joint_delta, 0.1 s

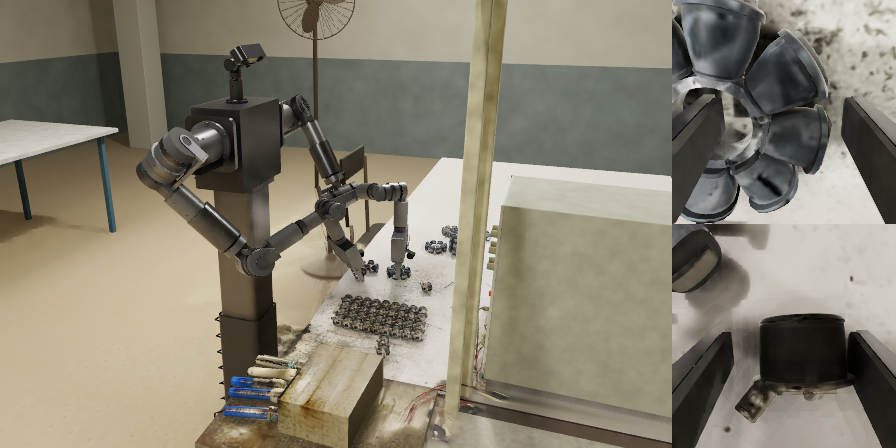R joints 131 -107 -139 -72 18 84 10, 375 111 -1, 31 31 -90, 70 -72 -1, 43. L joints -120 -97 137 -80 -17 106 -58, 502 178 1, 0 0 -100, 14 -99 0, 46. Camera 940 -1680 874, -32 88 -34, 94 34 0

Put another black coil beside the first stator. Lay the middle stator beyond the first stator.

R507504493498506498502499 L501501500501499500501499
